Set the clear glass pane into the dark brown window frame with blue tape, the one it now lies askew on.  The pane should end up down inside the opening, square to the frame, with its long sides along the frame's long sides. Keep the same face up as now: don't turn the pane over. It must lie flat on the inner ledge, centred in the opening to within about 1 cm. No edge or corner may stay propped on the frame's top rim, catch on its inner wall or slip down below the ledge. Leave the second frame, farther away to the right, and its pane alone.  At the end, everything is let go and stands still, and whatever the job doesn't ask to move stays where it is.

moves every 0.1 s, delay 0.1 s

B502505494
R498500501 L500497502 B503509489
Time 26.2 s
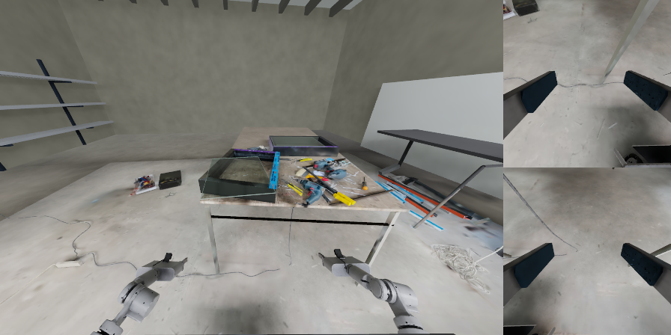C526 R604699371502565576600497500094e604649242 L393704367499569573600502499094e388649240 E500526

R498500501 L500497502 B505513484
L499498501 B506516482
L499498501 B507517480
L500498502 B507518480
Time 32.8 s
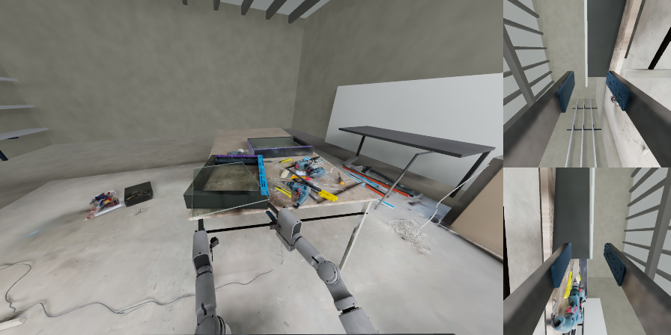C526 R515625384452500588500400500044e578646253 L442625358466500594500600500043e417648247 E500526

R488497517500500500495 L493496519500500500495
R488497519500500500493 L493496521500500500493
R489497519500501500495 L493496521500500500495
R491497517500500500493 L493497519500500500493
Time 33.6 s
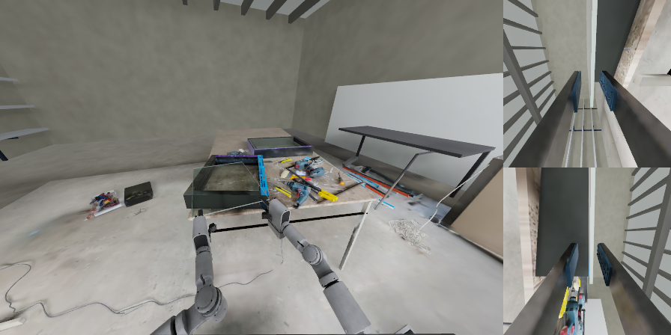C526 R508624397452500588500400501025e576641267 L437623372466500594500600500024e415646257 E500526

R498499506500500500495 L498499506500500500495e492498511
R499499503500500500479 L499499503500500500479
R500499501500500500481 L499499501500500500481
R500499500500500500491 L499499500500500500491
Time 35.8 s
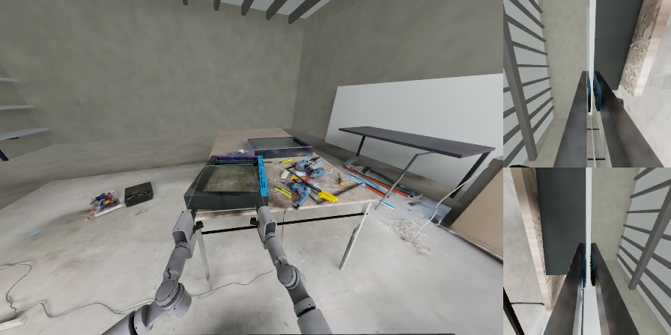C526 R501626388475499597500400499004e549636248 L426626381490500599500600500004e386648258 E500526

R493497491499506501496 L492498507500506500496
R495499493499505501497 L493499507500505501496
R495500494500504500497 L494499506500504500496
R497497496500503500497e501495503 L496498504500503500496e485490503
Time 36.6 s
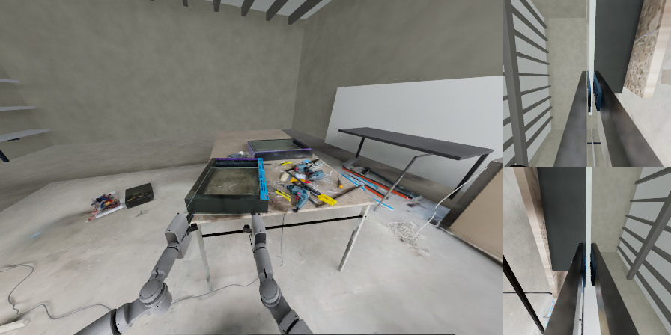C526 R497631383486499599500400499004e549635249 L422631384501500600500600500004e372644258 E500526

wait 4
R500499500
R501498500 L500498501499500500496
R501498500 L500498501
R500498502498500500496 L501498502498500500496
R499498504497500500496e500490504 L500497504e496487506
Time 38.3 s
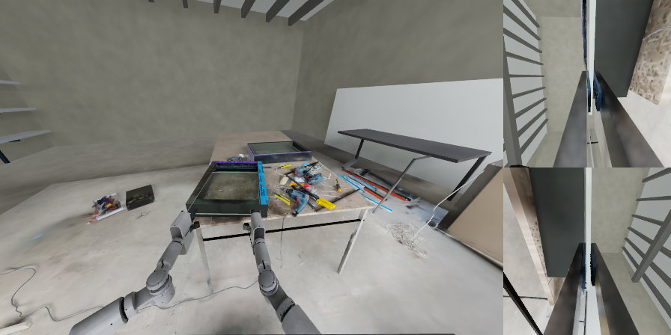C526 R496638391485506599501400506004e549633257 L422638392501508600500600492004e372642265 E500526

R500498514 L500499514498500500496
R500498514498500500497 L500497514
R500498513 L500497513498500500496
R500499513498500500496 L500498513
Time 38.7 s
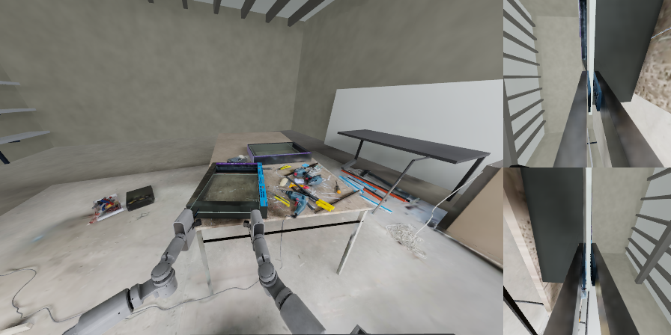C526 R496641397485509598501400509004e549631263 L421641398501511599500599489004e373640269 E500526

R500499512 L500500512
R500499510498500500496 L500499511499500500496
R500500508 L500499509
R500499507 L500499507
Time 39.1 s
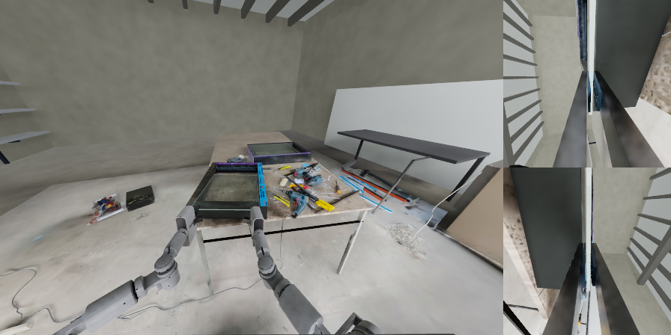C526 R496641402485511598501401511005e549629268 L421641403501513599500599487004e374639273 E500526

R500499505e500492505 L500499505
R500499503 L500499504
R500499502 L500498502
hold
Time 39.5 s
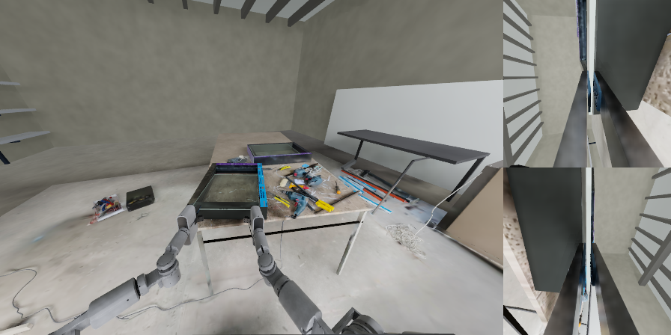C526 R496642404485512598501401512004e549628270 L421642405501513599500599487004e375638275 E500526

hold
hold
R500499500499500500514 L500499500499500501514
R500499500499500500513 L500499500499500501512
R500499500500500500508 L500499500500500500508
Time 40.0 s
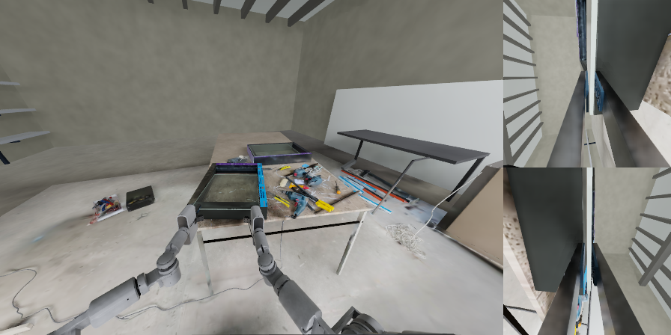C526 R496643404485513598501401513012e549628270 L421642405501513599500599487012e375638275 E500526

hold
hold
hold
R500500494 L500500495
R500500489 L500500489
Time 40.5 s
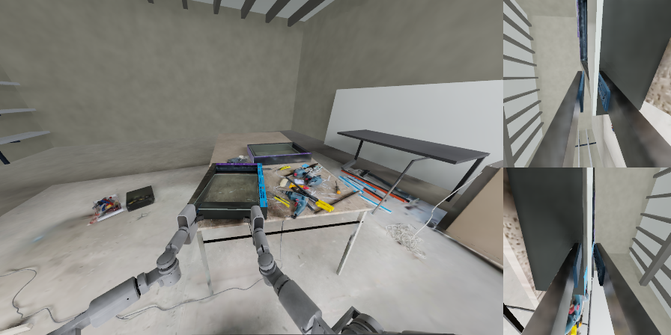C526 R497642404485512598501401513016e549628269 L422641405501513599500599487016e375638275 E500526

R500500485 L500499485
R500498483 L500498484
R500493487 L500495487
R500493491 L500494492
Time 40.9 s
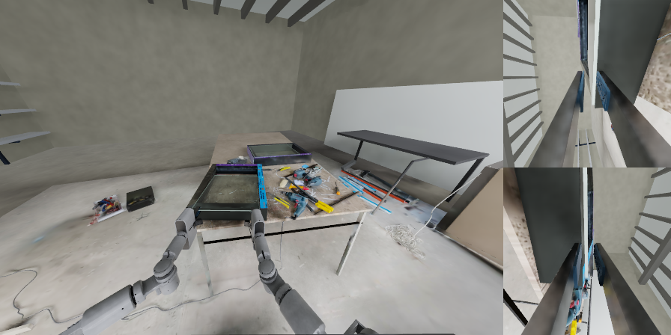C526 R497644398485512598502401513016e549631264 L422643399501513599500599487016e374640271 E500526

R500491496 L500491497
R500491500 L499493500
R500494505 L500494504
R500498509 L500498508
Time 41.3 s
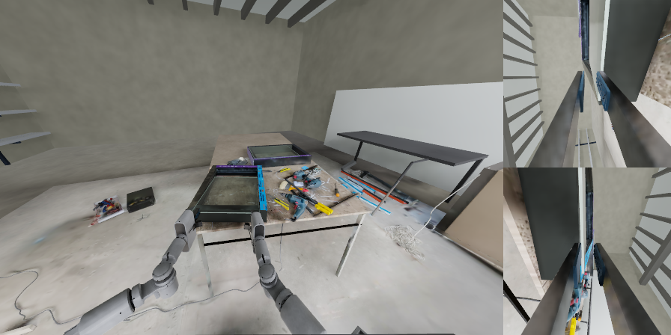C526 R497645397485512598501401513016e549631263 L422644398501513599500599487016e374640270 E500526

R500499512 L500500512
R500501514 L501501515
R500500512 L501501512
R501499510 L500500509
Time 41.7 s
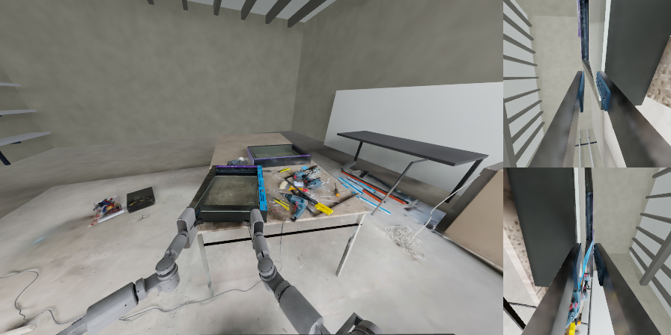C526 R496645401484513598502401513016e550629268 L421644403501513599499599487016e375639273 E500526

R500499505 L500500505
hold
hold
hold
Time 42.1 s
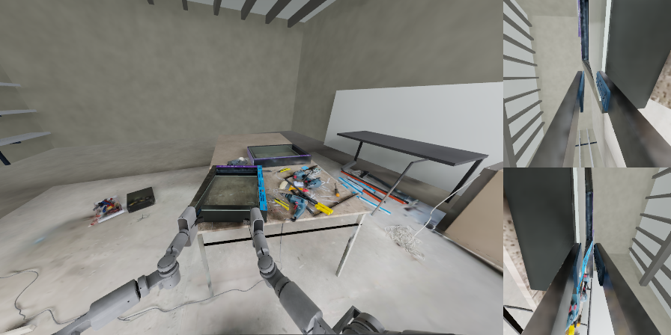C526 R496645403484513598501401513016e550628271 L421644405501513599499599487016e375639274 E500526

R500500503 L500500503
R500500507 L500501506
R500499513 L500502512
R500500517 L500502517
R501501519 L501501519
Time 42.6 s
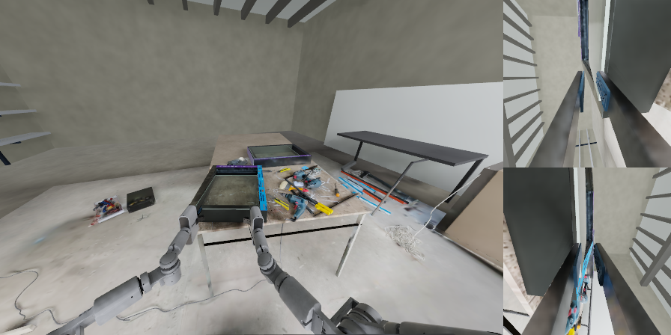C526 R496646407484513598502401513016e551626276 L421645408501513599499599487016e376638277 E500526

R501500520 L501501520
R500499521 L500501520
R500497521 L500500520
R500499517 L500500516
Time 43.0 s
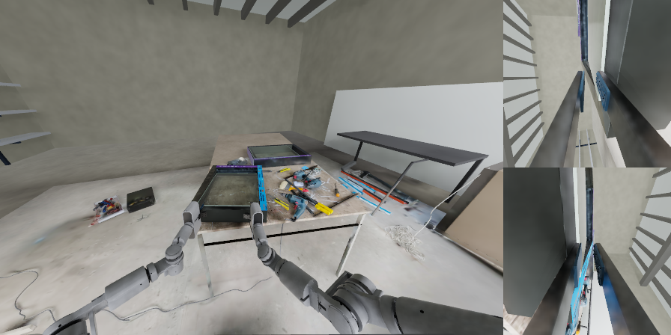C526 R496647416485512598501401513016e551617287 L421646417501513599499599487015e379635282 E500526

R500495514 L501498512
R499494507 L501498506
R498494503 L500499501
R500499500
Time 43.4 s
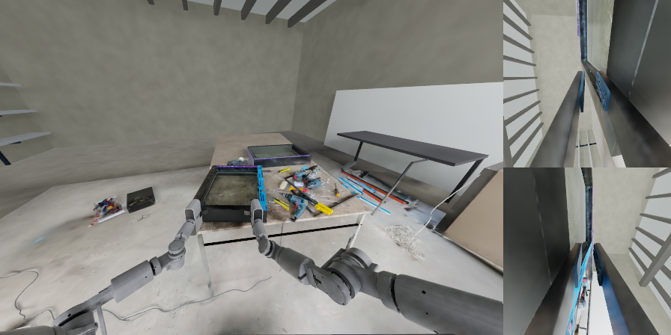C526 R496646420485512598501401513015e550606296 L421647421501513599500599487015e381633286 E500526

Re502505498
Re502504498
hold
hold
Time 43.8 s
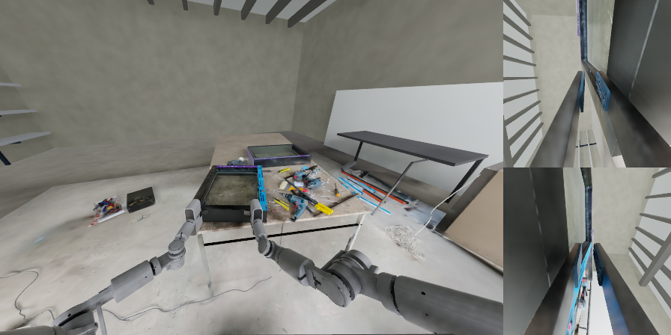C526 R496646420485512598501401512015e550608295 L422647421501513599500599487015e381633286 E500526

hold
hold
R500493495500500500507 L500493496500500500506
R500486490500500500507 L501486490500500500506
R501488478499500502515 L500483479500500500515
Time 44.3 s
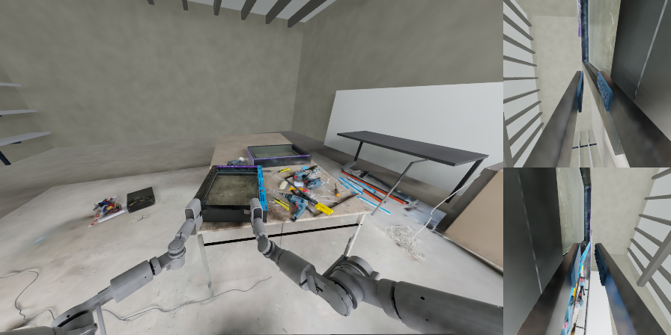C526 R496643419485511598499401511020e550613290 L422644420501513599500599487020e380634284 E500526

R500487468499500501512 L499481470500500499513
R502490464499500501521 L499486466500500499521
R499496461498500501517 L500490464500500500516
R500495462499500500528 L499491462499500500527
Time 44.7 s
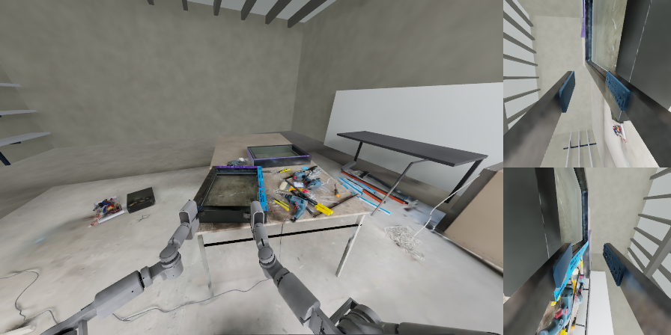C526 R496640406484512598501401512047e549627272 L422640407501512599500599488046e376637277 E500526

R500493462499500500520 L499494462499500500520
R500498469499500500534 L499497470500499500534
R500500477499500500524 L499497478500500500524
R500500488499500499514 L499500489500500500514
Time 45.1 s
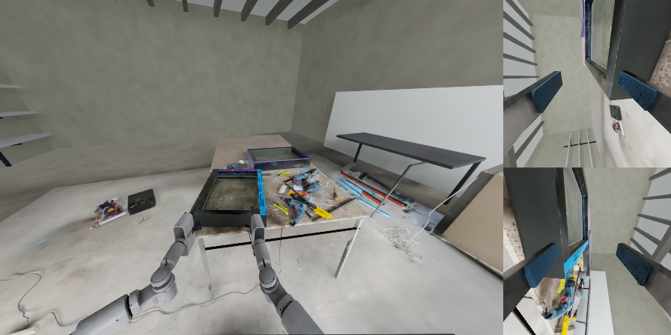C526 R497645392484511598502401512086e549633259 L422645393501513599501599487086e373642266 E500526

R500500497 L499501497
R500498500e500504500 Le500504501
Re500508499 Le500508502
Re500509499 Le500508502
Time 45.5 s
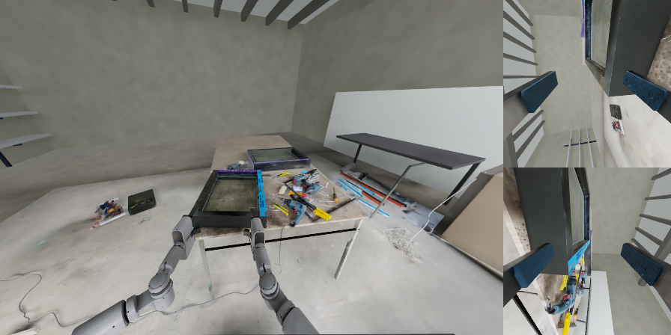C526 R496648390484513598501401513094e549634256 L421647391500513599500599487093e373642263 E500526

Re500509499 Le499507502
Re500509499 Le499507502
Re500509499 Le500508502
Re500509499 Le500508502
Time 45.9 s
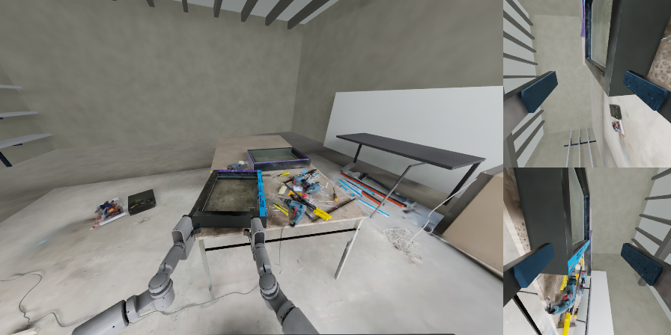C526 R496648390484513598501401513094e549634256 L421647391500513599500599487093e373643263 E500526

Re500509499 Le499507502
Re500509499 Le499507502
Re500509499 Le499507502
Re500509499 Le499507502
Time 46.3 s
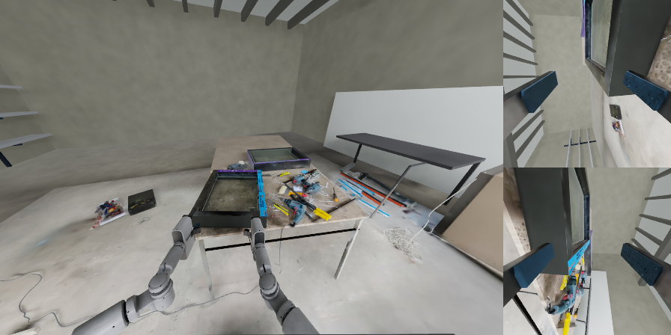C526 R496648390484513598501401513094e549634256 L421647391500513599500599487093e373643263 E500526

Re500509499 Le500507502
Re500509499 Le500508502
Re500509499 Le499507502
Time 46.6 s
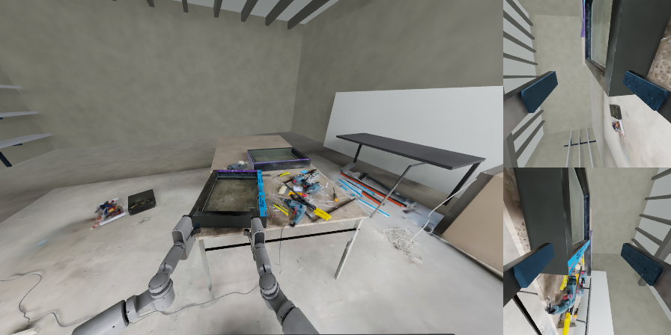C526 R496648390484513598501401513094e549634256 L421647391500513599500599487093e373643263 E500526

done
